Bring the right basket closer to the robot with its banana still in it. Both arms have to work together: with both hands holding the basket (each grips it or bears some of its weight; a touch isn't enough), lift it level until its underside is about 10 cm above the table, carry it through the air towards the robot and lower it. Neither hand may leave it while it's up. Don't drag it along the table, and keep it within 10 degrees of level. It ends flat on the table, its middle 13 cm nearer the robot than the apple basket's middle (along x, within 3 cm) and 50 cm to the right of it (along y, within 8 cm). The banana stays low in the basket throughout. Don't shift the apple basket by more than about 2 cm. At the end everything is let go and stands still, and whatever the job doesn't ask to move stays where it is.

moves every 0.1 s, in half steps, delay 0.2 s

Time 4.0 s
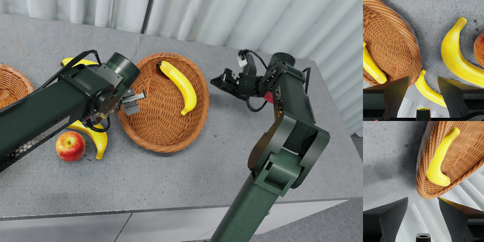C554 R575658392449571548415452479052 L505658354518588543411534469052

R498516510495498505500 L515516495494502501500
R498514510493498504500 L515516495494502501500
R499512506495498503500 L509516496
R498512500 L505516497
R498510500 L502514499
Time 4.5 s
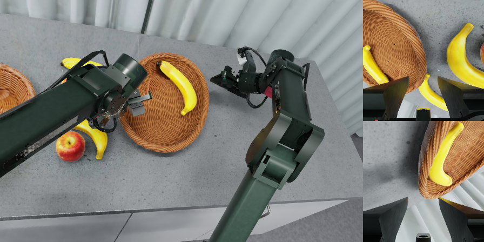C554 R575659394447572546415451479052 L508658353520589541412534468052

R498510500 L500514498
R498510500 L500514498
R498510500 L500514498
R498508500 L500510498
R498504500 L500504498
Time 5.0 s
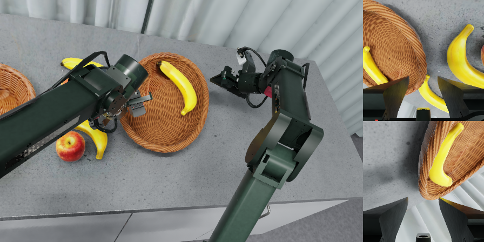C554 R575659394447572545415451480052 L508659353519589541412534468052

hold
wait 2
R485518511 L506520512
R475534521 L508534518
R477534521 L508532518
R481526520 L506524518
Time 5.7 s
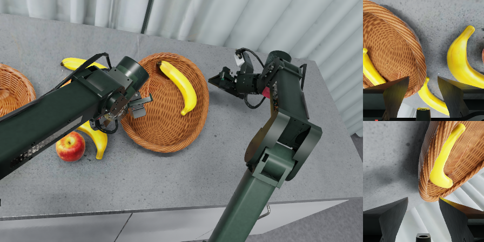C554 R573662395446572544416450479052 L509662354519590539411533468052

R492522517 L506518520
R492522515 L504518517
R493520513 L503514515
R495516511 L503510513
R498512508 L502508511
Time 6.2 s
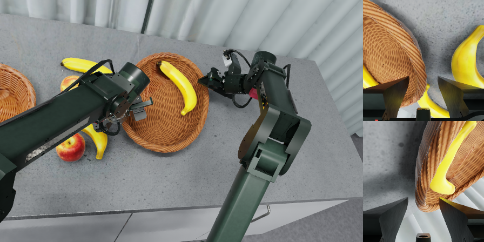C554 R568668399445571544417449478052 L510669357518590539411532468052

R500512508 L500508510
R498514508 L502510511
R498516510 L502512511
R498510508 L502508509
R503506505499502498460 L501502506502498499460
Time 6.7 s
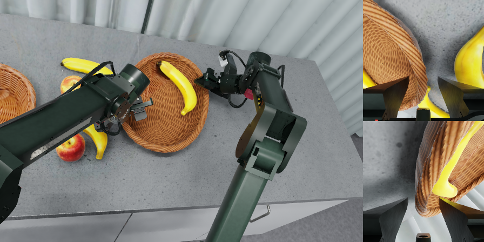C554 R566671400445571544417449478052 L511672358519590539411532468052

R505502503500502498460 L499498506502498499460
R506502501500502498463 L499498506502498500463
R504500501500500498482 L499498504500500500481
R502500500498500500483 L501498502500502500484
R502500500498502500483 L502500500500502500484
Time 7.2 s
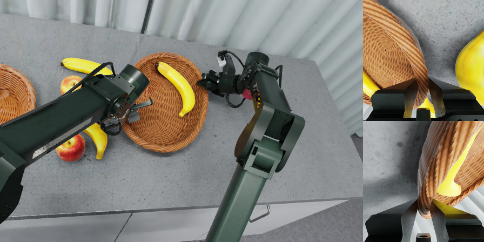C554 R566672401446572544416450478018 L511672359518590540412533466016

R502500500500502500483 L502500500500502500484
L502498500
L502498500
L500500498
hold
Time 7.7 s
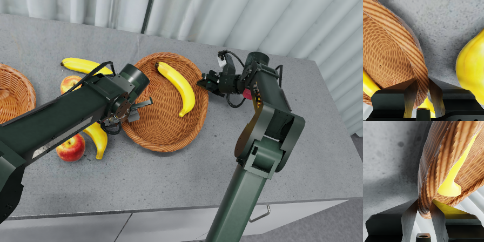C554 R566672401446572544416450478018 L511672359518590540412533467016

R500482500 L500482498
R500462500 L500462498
R501430496 L501432494
R502408492 L502412490
R503402480 L505404477
R505408468 L508408465
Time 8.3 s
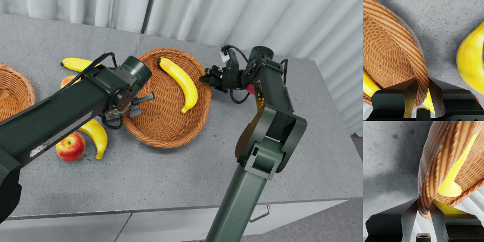C554 R567664401446572544416450479018 L511664360518590540411532467016

R508428459 L513428454
R509446455 L514444450
R502470472 L508470465
R496488489 L504488484
R494498499 L501496494
